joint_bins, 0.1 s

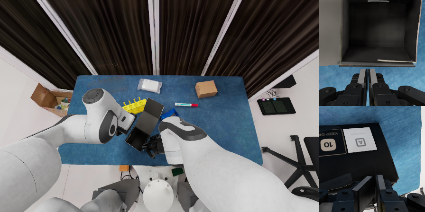R joints 39 3 -2 -157 109 140 1, 287 76 98, 1 76 -65, -94 23 26, 7. L joints -24 -12 17 -158 -9 143 69, 368 175 143, -7 -15 -99, -91 41 0, 3. Camera 190 2 876, 39 2 -92, 5 -100 0

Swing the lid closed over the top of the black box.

128 128 128 128 128 128 128 21 128 128 128 128 128 128 128 55
